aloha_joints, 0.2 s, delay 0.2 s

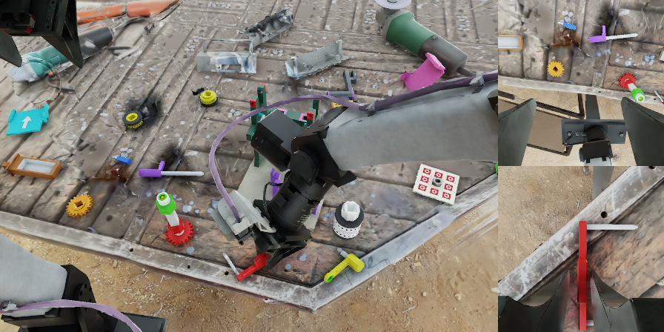R joints 53 113 71 -39 -44 -74, 148 51 22, -49 51 -71, 75 66 -4, 21. L joints 12 86 111 -88 5 9, 276 349 308, 46 2 -89, 2 -100 0, 87. Camera -82 1 558, 61 15 -78, 15 -99 -8
[0.208, 1.505, 1.935, -1.528, 0.082, 0.164, 1.00, 0.917, 1.976, 1.231, -0.673, -0.768, -1.299, 0.24]

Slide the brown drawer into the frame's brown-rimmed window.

[0.304, 1.541, 1.863, -1.506, 0.085, 0.090, 0.81, 0.869, 1.910, 1.300, -0.767, -0.771, -1.346, 0.24]
